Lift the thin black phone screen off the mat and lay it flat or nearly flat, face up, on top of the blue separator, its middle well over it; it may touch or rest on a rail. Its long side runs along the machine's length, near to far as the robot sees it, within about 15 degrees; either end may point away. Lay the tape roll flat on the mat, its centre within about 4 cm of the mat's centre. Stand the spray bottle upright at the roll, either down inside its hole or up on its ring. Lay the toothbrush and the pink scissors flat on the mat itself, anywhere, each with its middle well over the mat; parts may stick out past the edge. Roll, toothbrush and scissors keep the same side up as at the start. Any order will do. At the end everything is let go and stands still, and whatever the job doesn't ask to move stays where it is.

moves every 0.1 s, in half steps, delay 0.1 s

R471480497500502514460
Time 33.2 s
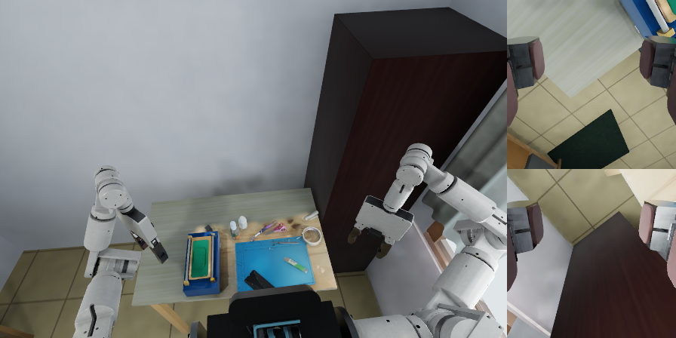C546 R610749374501600501420500560101e678668341 L391751374502600492581493441102e365708343

R443466488496506527460
R467480492497504515486
R495498497498502503485e508488488
R502504497497500501510e505488489
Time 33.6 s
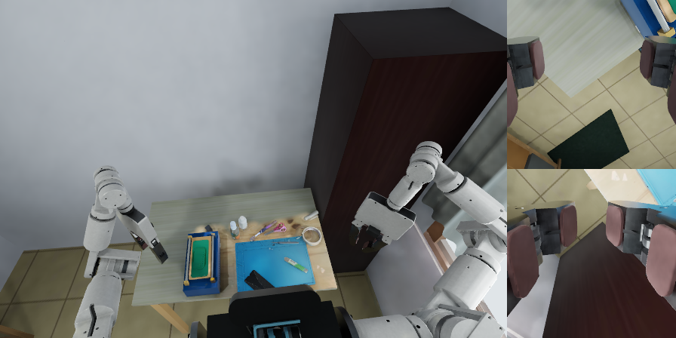C546 R602744373489599501422491562042e680669339 L391751374502600492581493441102e365708343

R505504496
R503504495498502499505
R502504497498502499505
hold
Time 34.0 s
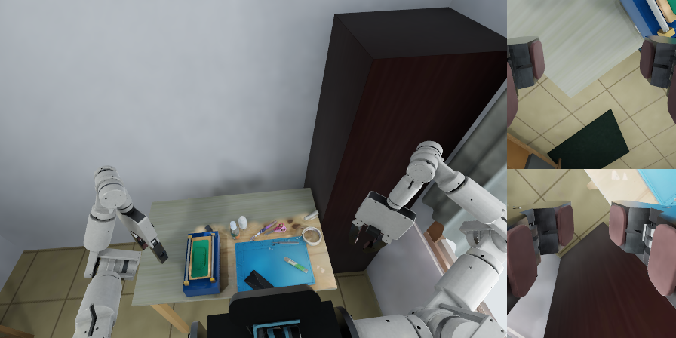C546 R603744373489599501422491562039e680667338 L391751374502600492581493441102e365708343

hold
R501502498500500500512
hold
hold
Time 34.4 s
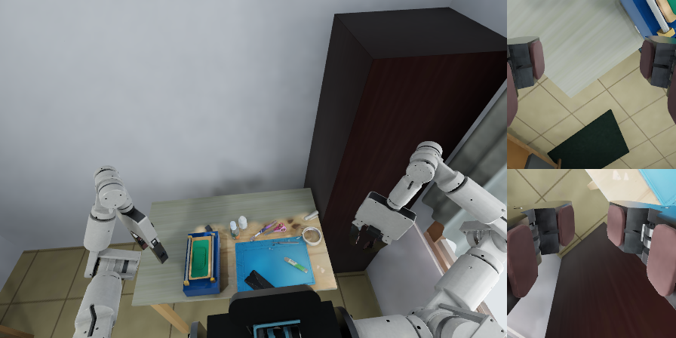C546 R603744373490599501423491563037e680667338 L391751374502600492581493441102e365708343

R500500500500500500507
hold
hold
R500500500500500500506
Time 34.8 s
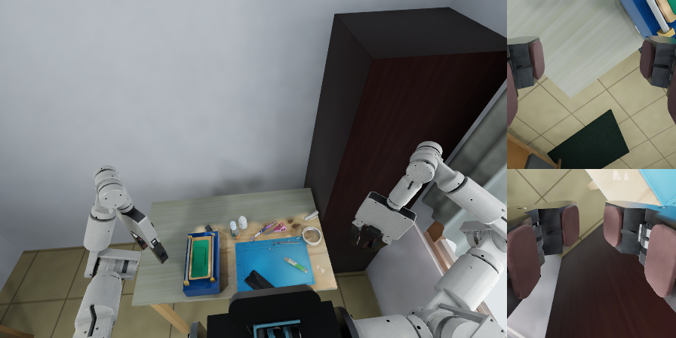C546 R603744373490599501423491563037e680667338 L391751374502600492581493441102e365708343

R500500500500500500507
hold
R491500503e498498503
R461504512501500503512e482490519
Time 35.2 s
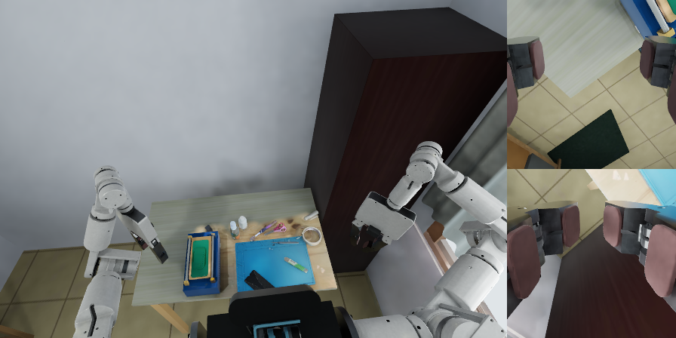C546 R603745373489599501422491563039e679667339 L391751374502600492581493441102e365708343

R419510520501498506500e464482539
R382518524500496507500e440472556
R354526522498498506511e421464567
R332534516498498506500e399460574
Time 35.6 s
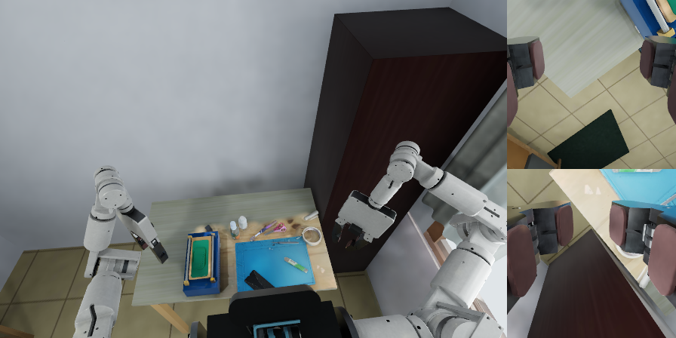C546 R583747377485599501422487562044e670663347 L391751374502600492581493441102e365708343

R310544506500498507500e380458573
R303556492498500506509e366460566
R297566478497500508500e351464559
R302576467498502506500e343470546
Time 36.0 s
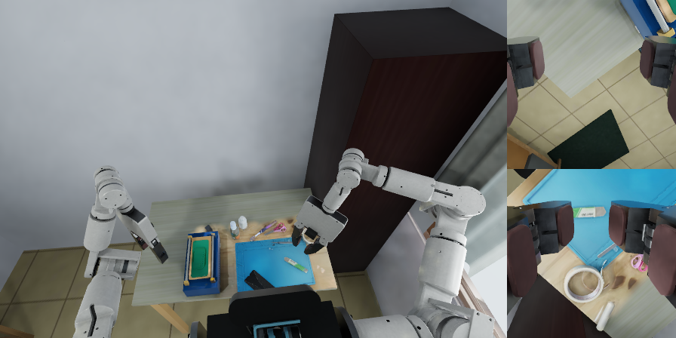C546 R541757378478597500424483562039e644654361 L391751374502600492581493441102e365708343

R316582457501502506506e341478532
R329588446501502506508e341484517
R348588443499502504500e348490503
R370584446499502504500e362496493
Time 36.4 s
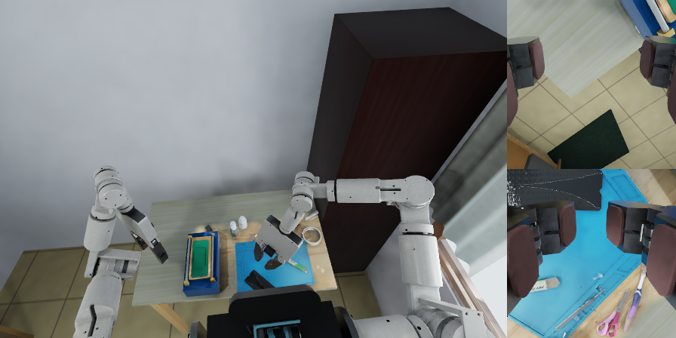C546 R501774369472596500427479565037e612650367 L391751374502600492581493441102e365708343

R393576451502502504511e381500487
R418562457503502502500e403504482
R442548465e428504485
R467528480502500501507e459502489
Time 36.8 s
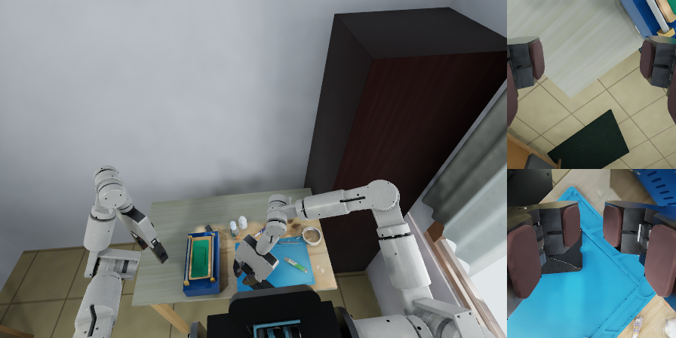C546 R480789359469595501429476566038e589650365 L391751374502600492581493441102e365708343

R488512492e488500497
hold
R500500500500500500506
R500500500499500502507
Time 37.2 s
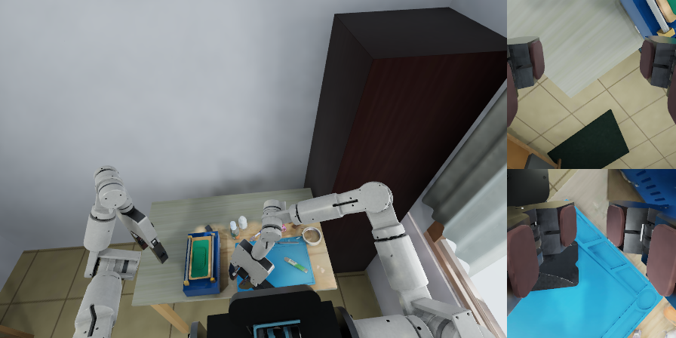C546 R477791358469595502429475566042e585650364 L391751374502600492581493441102e365708343

hold
hold
R500500500500500500509
hold
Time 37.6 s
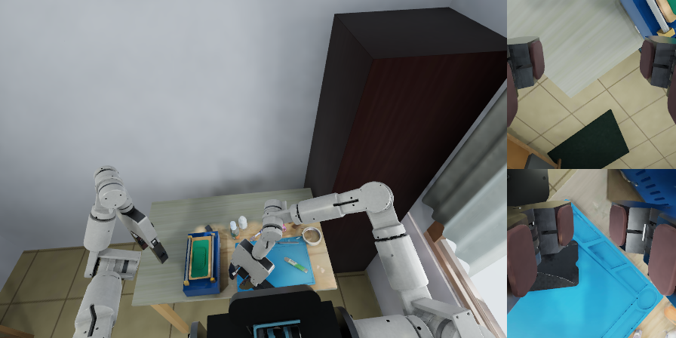C546 R477791358468595502430475567043e585650364 L391751374502600492581493441102e365708343

hold
R500500500500500500511
hold
hold
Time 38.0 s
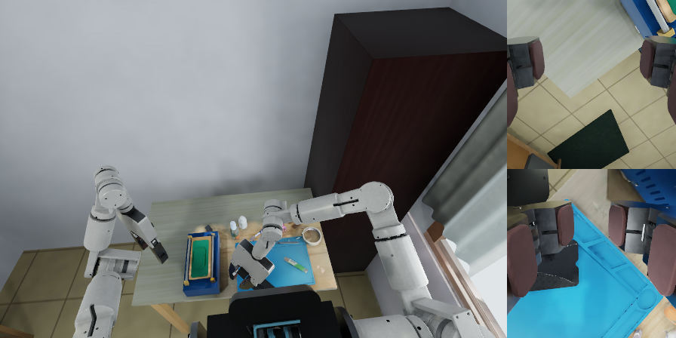C546 R477791358468595502430475567039e585650364 L391751374502600492581493441102e365708343

R500500500500500500507
R500500500500500500507
hold
hold
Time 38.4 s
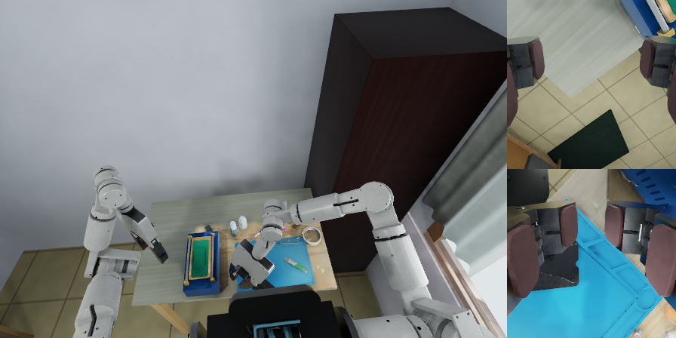C546 R477791358468595502430475567036e585650364 L391751374502600492581493441102e365708343

R500498500500500500510
hold
hold
R500500500500500500510
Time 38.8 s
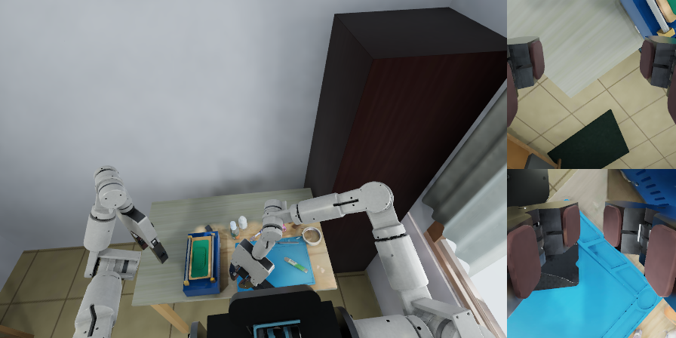C546 R477791358468595502430475567039e585650364 L391751374502600492581493441102e365708343

hold
hold
R500500500500500500506
R500500500500500500507
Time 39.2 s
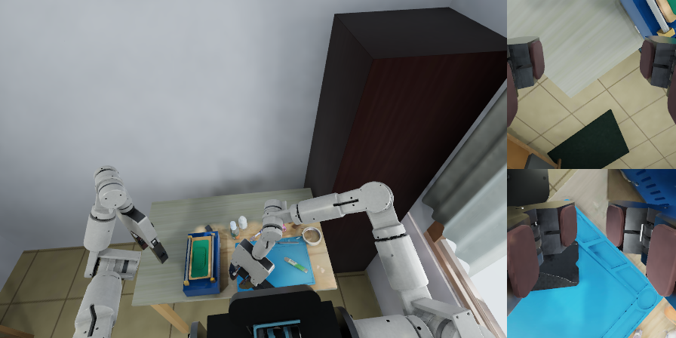C546 R477791358468595502430475567042e585650364 L391751374502600492581493441102e365708343

R499518497500504500500e489502498
R501548488500510500500e474502492
R507554483500510500512e470502491
R507528490e485500494
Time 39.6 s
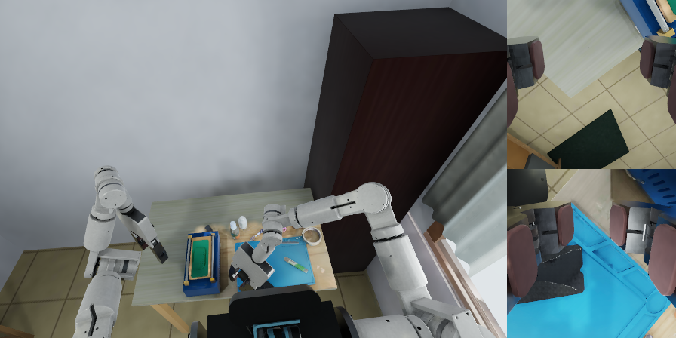C546 R477797356468595503433475570044e583651363 L391751374502600492581493441102e365708343

R503506499
R500500500501500498507
hold
hold
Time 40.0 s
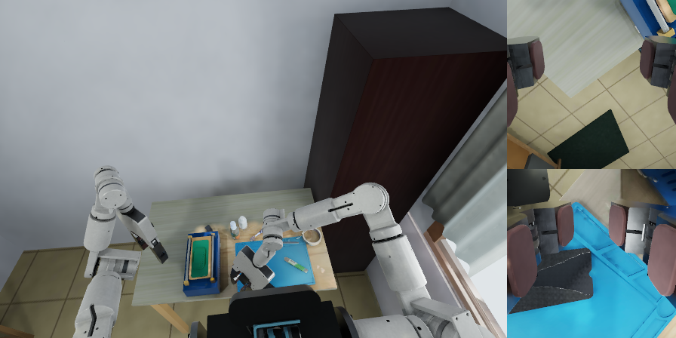C546 R477799355468595504433475570036e581650363 L391751374502600492581493441102e365708343

R502500501500500500505
R500500500500500500509
hold
hold
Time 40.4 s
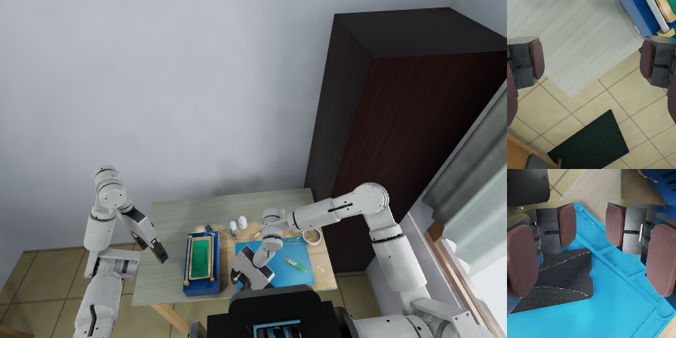C546 R477799355468595504433475570035e581650363 L391751374502600492581493441102e365708343

R502500501500500500512
hold
hold
R500502500500500500507
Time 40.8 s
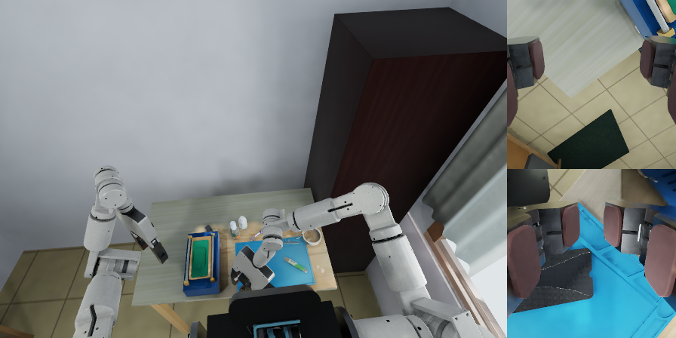C546 R477799355469595504433475570038e581650363 L391751374502600492581493441102e365708343

R500500500500500500506
hold
hold
R500500500500500500511
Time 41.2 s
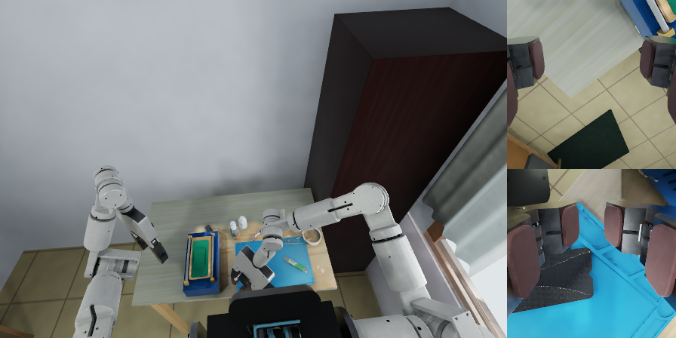C546 R477799355469595504433475570040e581650363 L391751374502600492581493441102e365708343

hold
hold
R500500500500500500511
R500502500
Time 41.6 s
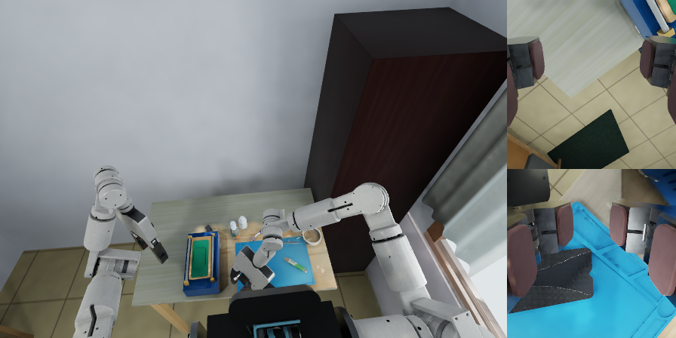C546 R477799355469595504433475570045e581650363 L391751374502600492581493441102e365708343

R500504500
R500504500500500500507
R500504500
R500504500e491488492
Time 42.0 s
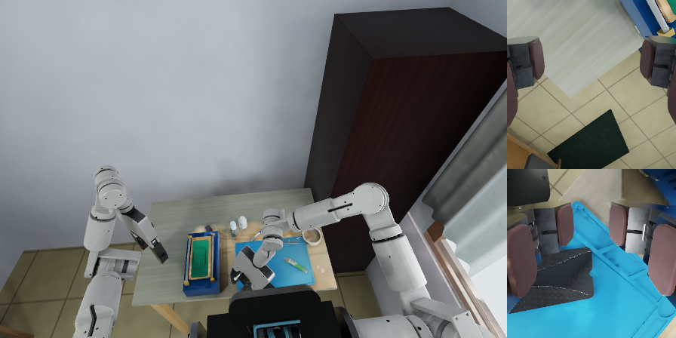C546 R477799355469595504433475570040e580650362 L391751374502600492581493441102e365708343

R500504500500500500506e490484490
R502504504500500500506
R500504500
R500504500
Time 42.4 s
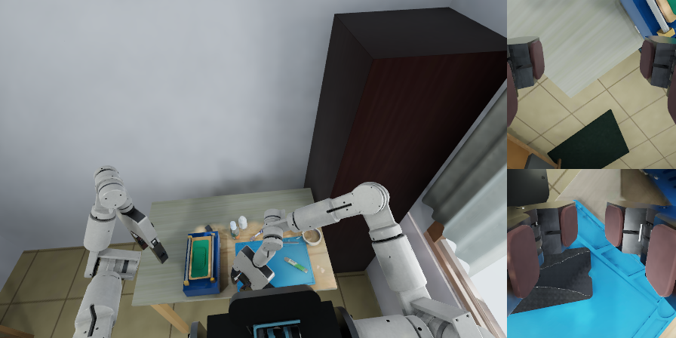C546 R477800356468595504434475570033e579649361 L391751374502600492581493441102e365708343

R500504500500500500512e490490493
R500506500e488490492
R503506502
R502504501500500500510
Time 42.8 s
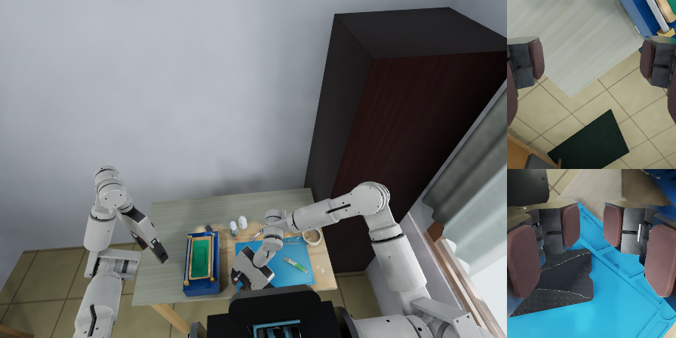C546 R477801356468595504434475571039e578648361 L391751374502600492581493441102e365708343

R500504500
hold
R500504500500500500507
R500504500
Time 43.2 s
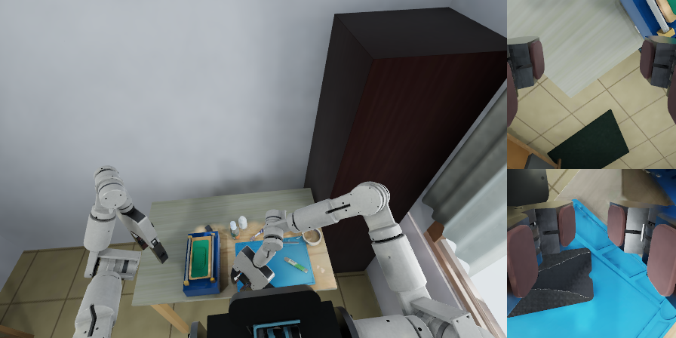C546 R477801356468595504434475571043e578648361 L391751374502600492581493441102e365708343

R500504500e490492493
R500504500500500500505e488492492
R502504504501500498508
R502506501
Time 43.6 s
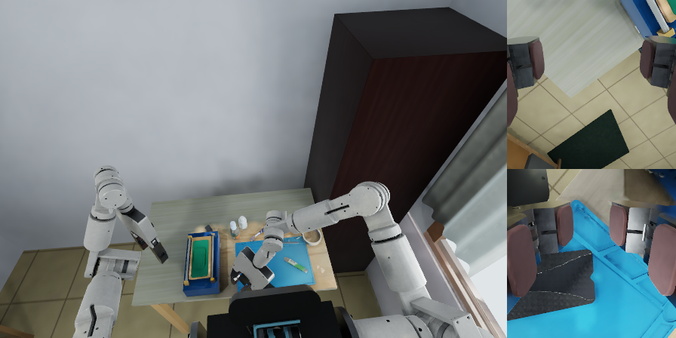C546 R477802356468595503434475571042e577647360 L391751374502600492581493441102e365708343

R500506500
R500504500500500500512
R498504499
R500504500
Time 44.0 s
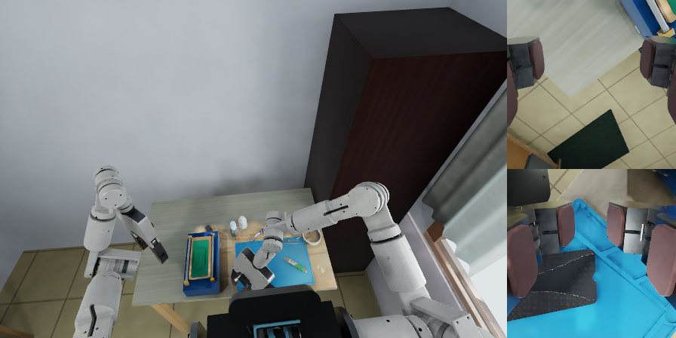C546 R477803356469595504434475571037e576648360 L391751374502600492581493441102e365708343

R500504500500500500510
R500504500
R500504500
R500504500500500500506
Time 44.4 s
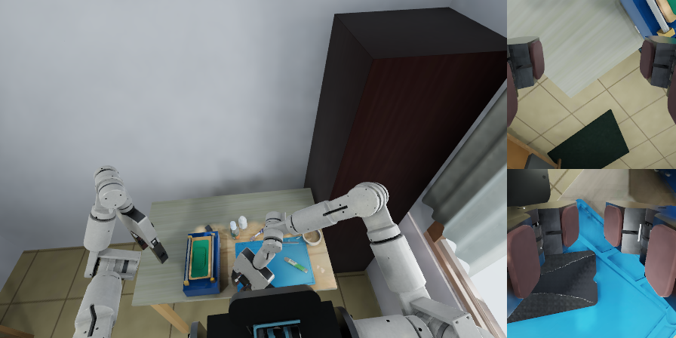C546 R477804356469595503434476571037e576648360 L391751374502600492581493441102e365708343

R500504500500500500508
R500504500
R500504500
R500506500500500500510
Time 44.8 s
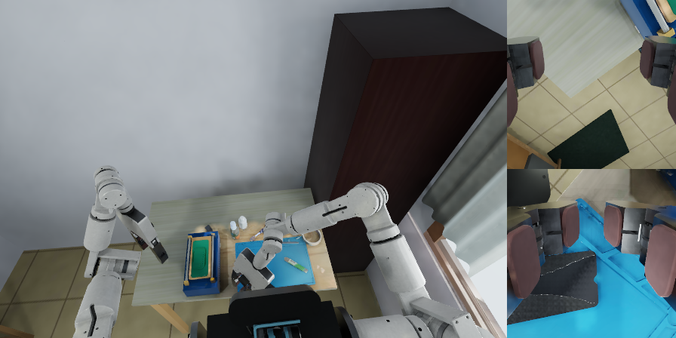C546 R477805356469595504434475571040e575648360 L391751374502600492581493441102e365708343

R500504500e492494494
R502504501e493492493
R502504501500500500509
R500504500
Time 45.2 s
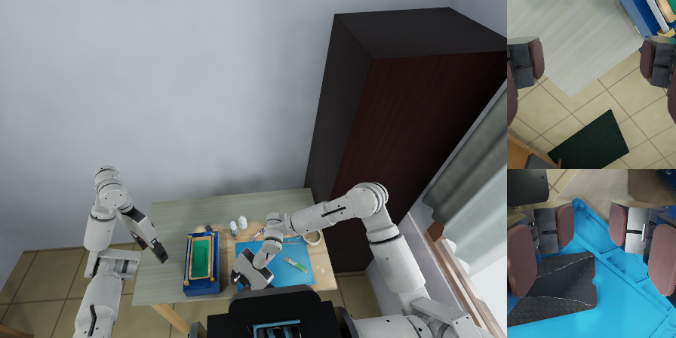C546 R477806356468595504434475571043e575648359 L391751374502600492581493441102e365708343

R500506500
R500500500500500500506
R500500500
R500500500500500500505
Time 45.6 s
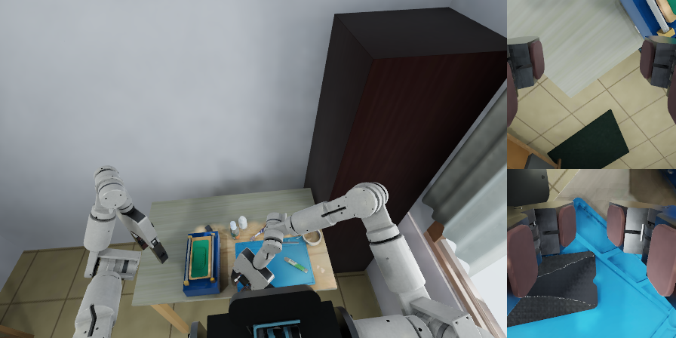C546 R477806356468595504434475571041e575648359 L391751374502600492581493441102e365708343

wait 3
R504500505
R509498511
R511500512
R511502512
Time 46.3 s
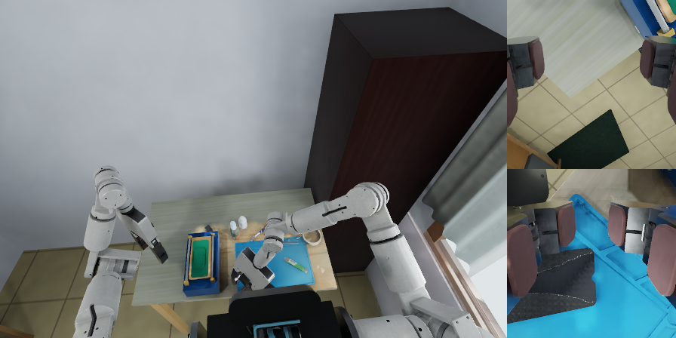C546 R478805357468595504434475571042e576648360 L391751374502600492581493441102e365708343

R510500510
R510500510
R510500514500508500500
R509500518500514500500
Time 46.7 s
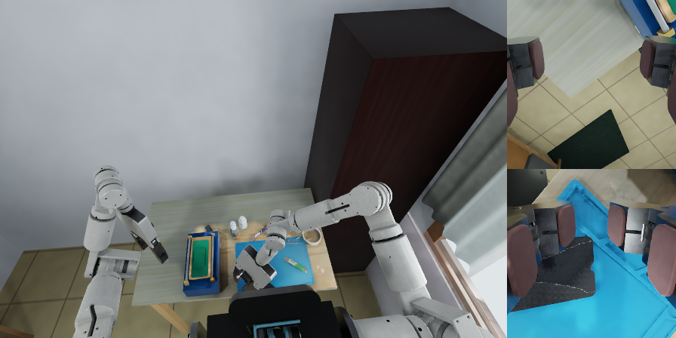C546 R480805360468595504435475572042e578648361 L391751374502600492581493441102e365708343

R509502516500510500500
R507502514500510500500
R508500513500512500500e489484488
R510500514501510498500e491484489
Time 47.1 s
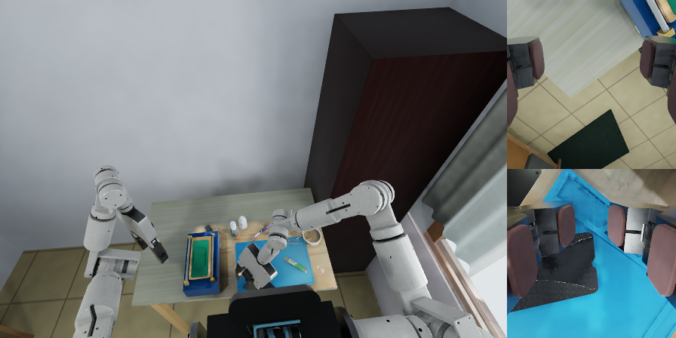C546 R481806362468595506442475578041e578646360 L391751374502600492581493441102e365708343

R508502513501508498500
R505500511500508500500
R508500510500506500500
R507502507500506500500
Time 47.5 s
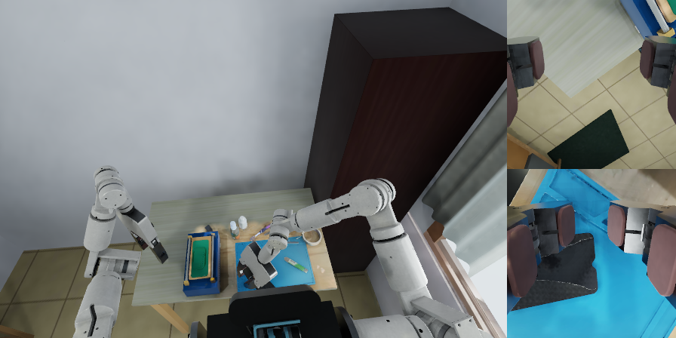C546 R483806365469595508447476581042e576644358 L391751374502600492581493441102e365708343

R505502506500506500500
R507502507500506500500
R507500507
R504500505500502500500
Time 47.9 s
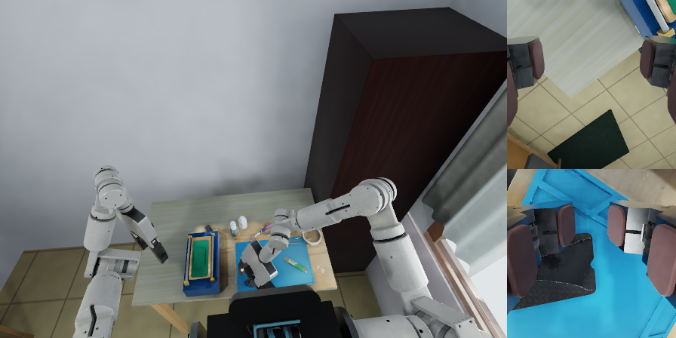C546 R483806366469595510451475584041e576643358 L391751374502600492581493441102e365708343

R504500505500504500500
R504502505
R504502505501504498500
R505500503
